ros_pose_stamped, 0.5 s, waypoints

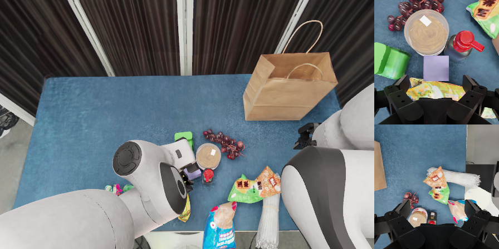R 334 -260 308, 0 -1 -100, -100 0 0, 85. L 373 8 84, 14 -31 -94, -91 -40 0, 85. Camera 206 -22 857, 38 3 -92, 2 -100 -2
right_pose: {position: {x: 0.3339, y: -0.2604, z: 0.3084}, orientation: {x: 0.707, y: -0.707, z: 0.002, w: 0.004}}
right_gripper: {position: 0.0849}
left_pose: {position: {x: 0.3727, y: 0.0079, z: 0.0836}, orientation: {x: 0.825, y: -0.537, z: 0.146, w: 0.095}}
left_gripper: {position: 0.0845}

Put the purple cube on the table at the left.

left_pose: {position: {x: 0.3806, y: -0.0105, z: 0.0339}, orientation: {x: 0.826, y: -0.537, z: 0.145, w: 0.096}}
left_gripper: {position: 0.0846}
